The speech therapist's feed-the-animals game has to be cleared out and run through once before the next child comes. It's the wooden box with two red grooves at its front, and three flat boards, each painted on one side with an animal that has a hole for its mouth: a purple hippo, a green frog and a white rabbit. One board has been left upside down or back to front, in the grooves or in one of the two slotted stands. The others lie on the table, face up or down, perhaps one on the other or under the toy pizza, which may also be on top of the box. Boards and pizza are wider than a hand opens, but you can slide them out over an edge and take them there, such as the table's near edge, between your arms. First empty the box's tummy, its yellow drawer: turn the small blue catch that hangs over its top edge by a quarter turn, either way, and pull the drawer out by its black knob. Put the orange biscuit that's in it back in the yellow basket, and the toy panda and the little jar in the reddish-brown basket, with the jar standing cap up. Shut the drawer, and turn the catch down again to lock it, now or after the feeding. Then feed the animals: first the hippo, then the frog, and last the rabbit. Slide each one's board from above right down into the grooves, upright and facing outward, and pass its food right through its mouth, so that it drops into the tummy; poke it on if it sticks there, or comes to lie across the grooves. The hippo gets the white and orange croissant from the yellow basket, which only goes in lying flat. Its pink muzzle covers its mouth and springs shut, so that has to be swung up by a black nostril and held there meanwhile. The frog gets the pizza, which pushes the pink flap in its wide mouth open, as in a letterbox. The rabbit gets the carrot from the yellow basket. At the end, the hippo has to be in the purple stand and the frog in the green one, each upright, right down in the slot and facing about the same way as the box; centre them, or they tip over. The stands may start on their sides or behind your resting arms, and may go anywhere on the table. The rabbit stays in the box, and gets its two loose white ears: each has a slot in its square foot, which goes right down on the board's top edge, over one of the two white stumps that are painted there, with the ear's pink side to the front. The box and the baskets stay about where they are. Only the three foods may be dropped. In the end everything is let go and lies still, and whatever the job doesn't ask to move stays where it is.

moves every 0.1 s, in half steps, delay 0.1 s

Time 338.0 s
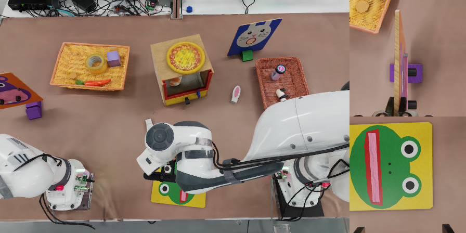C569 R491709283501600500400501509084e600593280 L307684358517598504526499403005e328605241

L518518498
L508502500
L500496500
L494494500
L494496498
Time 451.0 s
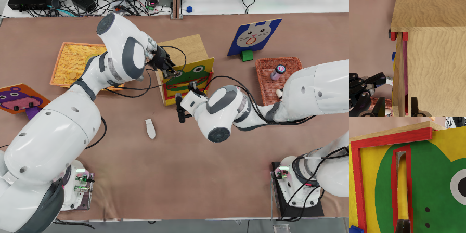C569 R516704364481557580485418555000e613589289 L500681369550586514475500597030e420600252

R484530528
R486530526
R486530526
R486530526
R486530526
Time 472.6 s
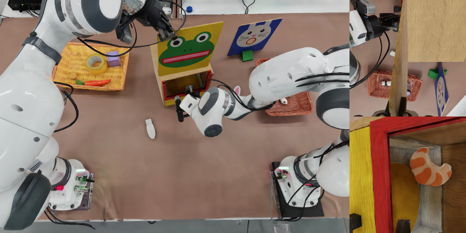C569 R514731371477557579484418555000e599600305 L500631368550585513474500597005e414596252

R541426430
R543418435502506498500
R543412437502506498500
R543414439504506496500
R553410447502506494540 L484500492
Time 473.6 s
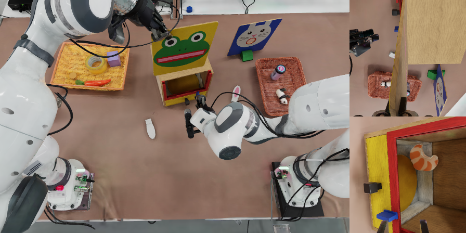C569 R526710349482559578485419557038e617587283 L495630367551585514475499597005e412596249

R574438527494514488500 L464512460496506502495
R574438531492514488500 L467514458498508502495
R576440535488514488500 L465516456498508502495
R582436537486516488500 L461518450496510502495
R564442533490512492500 L467516456496508502495
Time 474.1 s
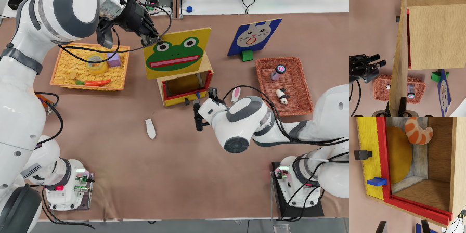C569 R539702353495563577483423562039e628584275 L488631362551585512479499598005e410597244

R566438533490512492500 L469518454496508502495
R570440533488512492500 L469518452496508502495
R578436539484514490500 L465522446496510502495
R564442535488512492500 L471520454496508500495
R566440541488512492500 L473522452496508500495
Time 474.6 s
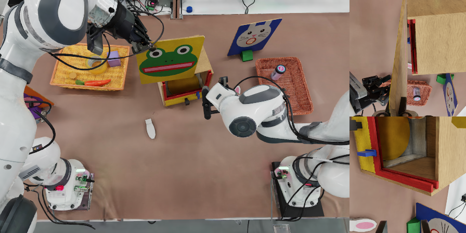C569 R551693360505568573484429568039e637584269 L482631356551585510483498598005e407599238

R567440543486514490500 L473524452496508502495
R575438549484514488500 L471524448496508502495
R557444543486512492500 L477522456496508502495
R551440551484510492500 L479524454494508502495
R549440557482512492500 L479526450494508502495
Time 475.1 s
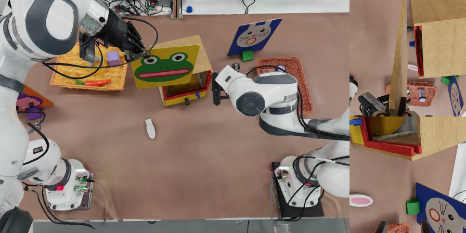C569 R562687366514572568485434574039e642584267 L479632351552585510485498599005e405601233

R553436567480512490500 L477526446494510502495
R541444557482510494500 L481524454494508502495
R537446562480510496500 L481524452496508502495
R535450566478510496500 L483526450494508502495
R539448576474510494500 L481528444494510502495
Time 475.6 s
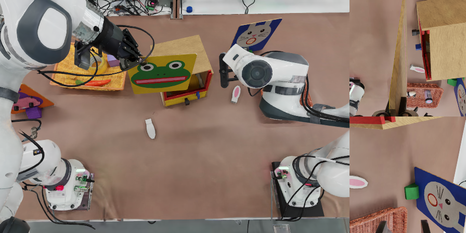C569 R571679375521577560487441580039e644584267 L476634345552585508489498599005e404603228

R527460566478508496500 L483526452494508502495
R523466574476508496500 L485528452494508502495
R523474580474506498500 L485528450494508502495
R527472590470508498500 L485530446494510502495
R519476580474506498500 L487528452494508502495
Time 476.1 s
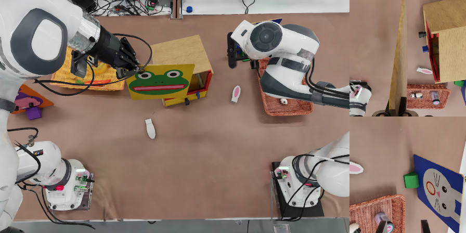C569 R579671387526583549490452587039e642584272 L474636338552585505493498600005e401606223

R519478584474504500500 L487528450496508502495
R519480586472502502500 L487528448496508502495
R525478594470502504500 L487530444494510502495e470514472
R519480582474502504500 L487528452494508502495e472510478
R519484588474500508500 L488524464494506502495
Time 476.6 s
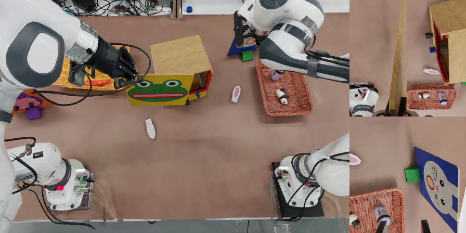C569 R586668400527589537493463593039e637584280 L474638331552585504497498600005e399608219

R517488590472500510500 L488522476494504502495
R521488600470498514500 L490520486494504502495
R515488586476498510500 L490518488494504502495
R517494592476494514500 L492518488494504502495
R517500592476492518500 L492518488494502502495
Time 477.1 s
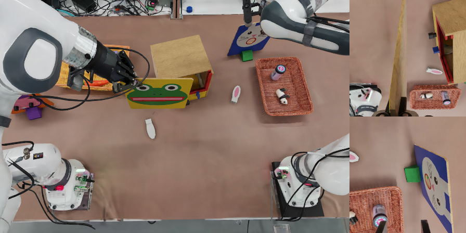C569 R591667413522594525495475597039e631585291 L473638330553585503498498600005e397609217

R523502600472490522500 L494516488494502502495
R521498586478492518500 L496510490
R523504590480490522500 L498504494
R519510590480488526500
R521512590480486530500
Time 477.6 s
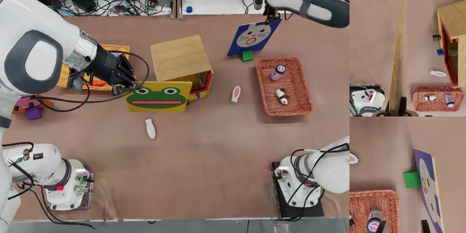C569 R597669425509599513493488599039e627589303 L472640328552585501498500600005e397609217

R531516596480484532500
R531518596482482534500
R527518590486482532500
R513510574490484524500
R505508564492486522500
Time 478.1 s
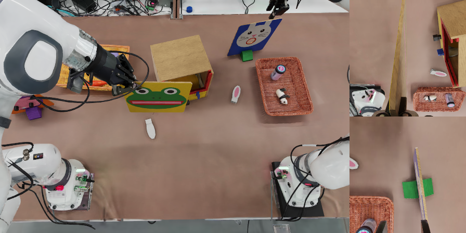C569 R604673436493600503489497599039e626595315 L472640328553585501498500600005e397609217

R497504554494486522500
R495500548496486522500
R499500544496488520500
R498498540498488520500
R496498538498488518500
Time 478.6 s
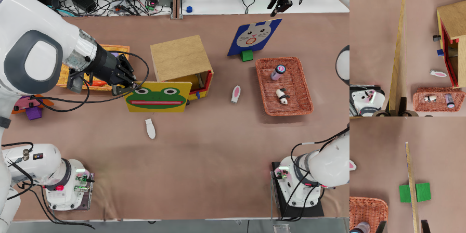C569 R608676442484599497485500599039e626601324 L472640328552585501498500600005e397609217

R496498538498488518500
R496498536498488518500
R496498536498490518500
R494496532500490516500
R490494528502492512500
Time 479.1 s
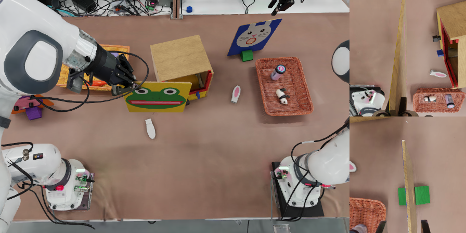C569 R609678445479598495483502599039e627604328 L472640328552585501498500600005e397609217

R486492522502492512500
R484490518502492510500
R486490518502492510500
R488490518502492510500
R492492518502494508500
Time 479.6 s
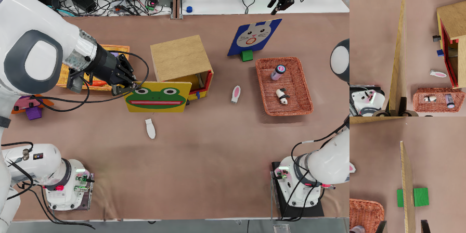C569 R608678446477597494481501598039e628606330 L472640328552585501499500600005e396609217

R496494516502496506500
R498496510
R498496506
R498496500
R498498498
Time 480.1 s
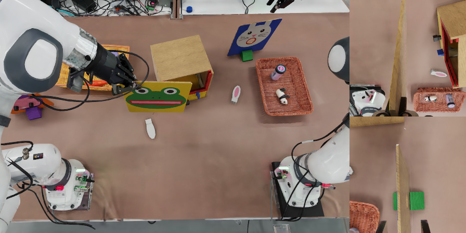C569 R608677448475597495479500598039e628608332 L472640328552585500499500600005e396608218

R498498496
R500500496
R500500496
R500500496
R500500496
R500500496
R500500496
R500500496
R498508494
R498516490502500500500
R496524488
R494528488506500500500
R492528486508500500500
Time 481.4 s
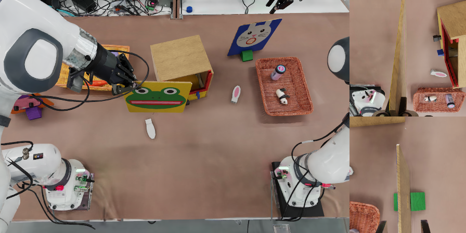C569 R608679448475597494479501598039e628607332 L472640328552585500498500600005e396608218

R492524482508500502500
R492522480508500502500
R494520480508498502500
R492522480508498502500
R490526482508498502500
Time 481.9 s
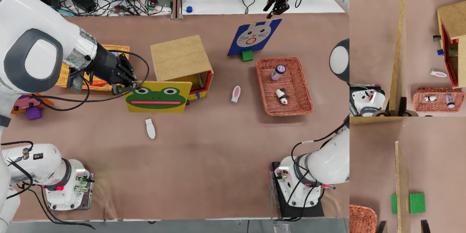C569 R606685447475597497480498598039e627606330 L472640328552585500498500600005e396608218

R488536484508498502500
R486542486506498502500
R486540488506498502500
R488532490
R490524494
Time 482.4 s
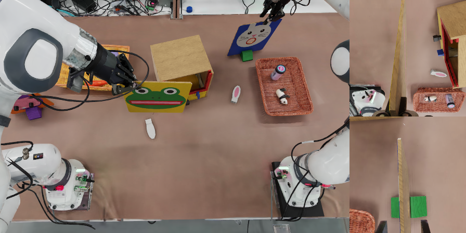C569 R604693445474597498480497598039e627604328 L472640328552585500498500600005e396608218

R492518496
R492516498
R492516498
R492518500
R492520500
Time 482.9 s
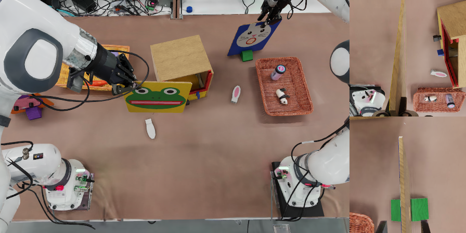C569 R603696444474596498480497598039e626604328 L472640328552585500499500600005e396608218

R492516502
R494512502
R496508504
R498504504
R498504504
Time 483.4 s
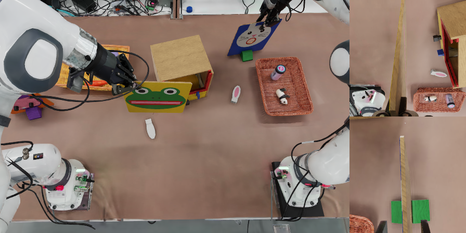C569 R603698444474596498480497598039e626604328 L472640328552585500499500600005e396608217

R498504504
R498502502
hold
hold
R500496498
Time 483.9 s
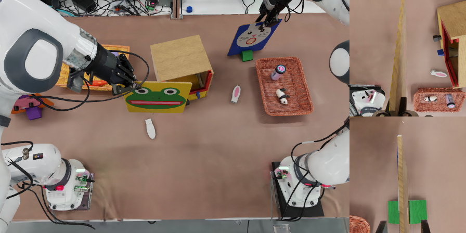C569 R602699445474596500479494598039e626604328 L472640328552585500499500600005e396608217

R502496498
R502496496
R502496496
R502496498
hold
hold
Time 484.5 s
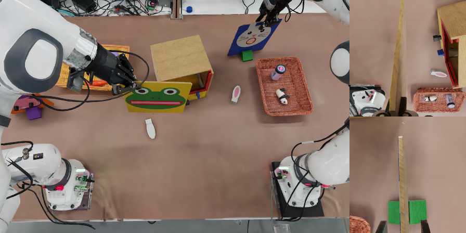C569 R602698444473596500479494598039e626604328 L472640328552585500499500600005e396608217

hold
hold
hold
R500502500500500498460
R500502500500500498460
R500502500500500498461
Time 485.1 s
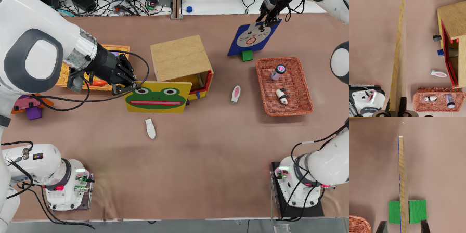C569 R602698444473596500479494598031e626604328 L472640328552585500499500600005e396608217

R500502500500500498476
R502502500500502500491
R502500502500502500494
R502500502500502500494
R502500502500502500494
R502500502
R502500502
R502500502
R500500500
R500500500
R500500500
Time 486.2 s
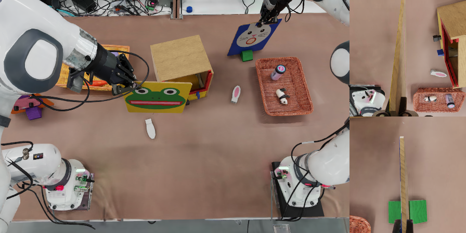C569 R602698444474596500479494598006e626604328 L472640328552585501498500600005e396609217

R500500500
hold
R500486500
R500470500
R500436500
R500404498
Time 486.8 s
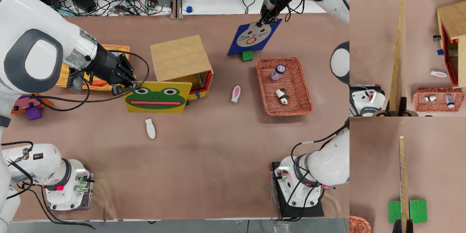C569 R603697444473596501480494598006e626603327 L472640328552585501498500600005e396609217

R498374496
R498356496
R480352488496496496494
R464356480496496494494
R446364471496494492494
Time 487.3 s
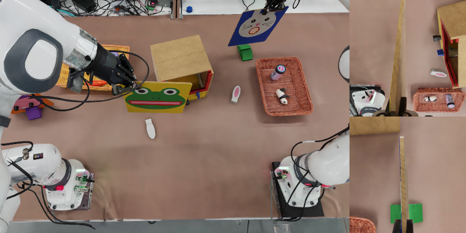C569 R599674443470595501481493598006e627600323 L472640328552585501498500600005e396609217

R432368467496494492494
R424372461496494492494
R422374461496496490494
R424376459496496490494
R425380457498496490494
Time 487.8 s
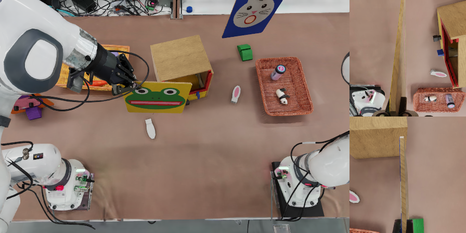C569 R584651436470595500479494598006e625598319 L472640328552585501498500600005e396609217

R423384455498496490494
R423388451498498490494
R419396447498498490494
R415402445498498490494
R423422449498498490494
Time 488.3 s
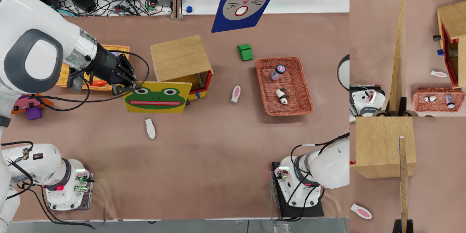C569 R568632426470595498478495597006e622598318 L472640328552585501498500600005e396609217

R431440457498498488494
R438456465500498488494
R462476484500500490494
R460480482500500490494
R458480473500500490494
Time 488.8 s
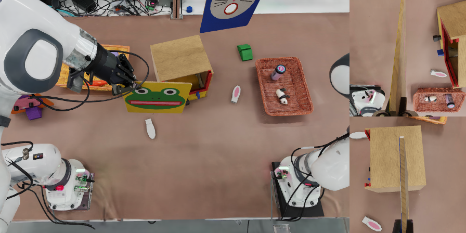C569 R552619415470595496477496597006e617599318 L472640328552585501498500600005e396609217

R448474461500498490494
R460478472502500490494
R458480465502500490494
R456484461500500490494
R451486451500500490494
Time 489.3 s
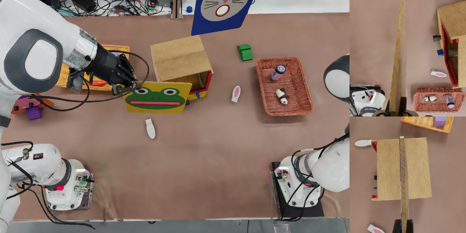C569 R542615407471595495476497597006e613600318 L472640328552585501498500600005e396609217

R464490466500500490494
R462496462502500490494
R463502454502500492494
R455504443500500492494
R469504454502500492494e496486474
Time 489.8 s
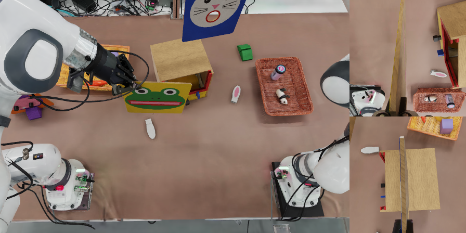C569 R531614398472596494475499597006e610600315 L472640328552585501498500600005e396609217

R471512448502500492494
R471518444502500494494
R467526434502500494494
R481524446502500494494
R481530442502500492494
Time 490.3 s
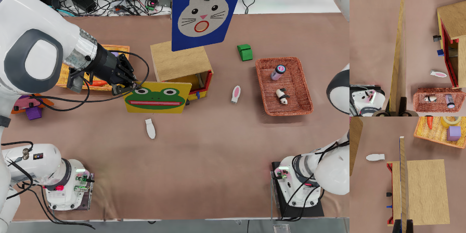C569 R521616388472596493474499597006e610597309 L472640328552585501498500600005e396609217

R483538440502500492494
R477546436502502492494
R487536450504502494494
R489540450504500494494
R493540454504500494494
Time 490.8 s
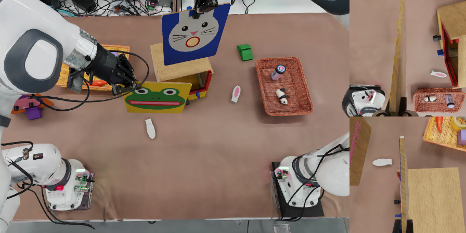C569 R514623378473596492474501597006e612593302 L472640328552585501498500600005e396609217

R493542458504500494494
R494538462504502494494
R498530470506502494494
R504526482506502494494
R510522490506500494494
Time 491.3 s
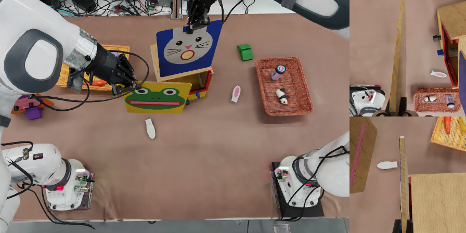C569 R510631371473596491474502596006e614591298 L472640328552585501498500600005e396609217

R514518498506500494494
R514516502508500496494
R512514502508500496494
R512514502508500496494
R512514500508498494494
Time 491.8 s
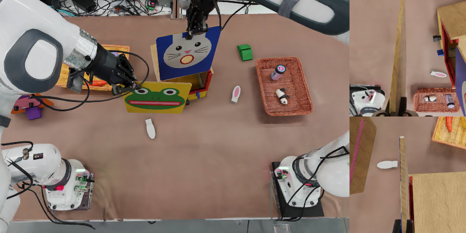C569 R510636370473596491475502597006e615590296 L472640328552585501498500600005e396609217

R512508500508498494494
R510502502506498496494
R510496502506498496494
R510492504508498496494
R510492504508498496494
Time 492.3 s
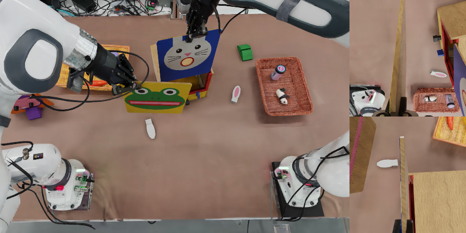C569 R511638370474596491475503597006e616589296 L472640328552585501498500600005e396609217

R510492504508498496494
R508494502506498498494
R506496502
R506498502
R504502502
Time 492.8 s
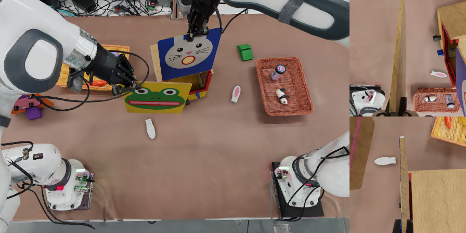C569 R512636370475597494474500597006e616589295 L472640328552585501498500600005e396609217

R502502504
hold
hold
hold
hold
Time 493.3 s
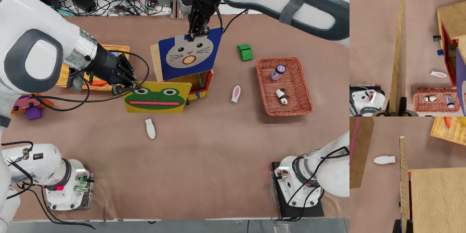C569 R512637370475597494474500597006e616589295 L472640328552585501498500600005e396609217

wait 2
R498506500
R498512500
R498516500
R498520500
R500522500
R500522498
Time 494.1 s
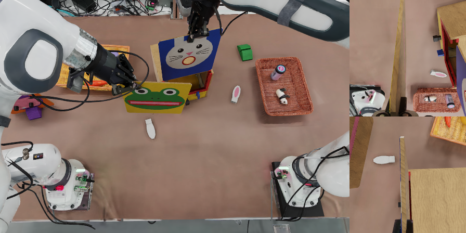C569 R512639370475597494474499596006e616589295 L472640328552585501498500600005e396609217

R500514498
R502508496
hold
hold
hold
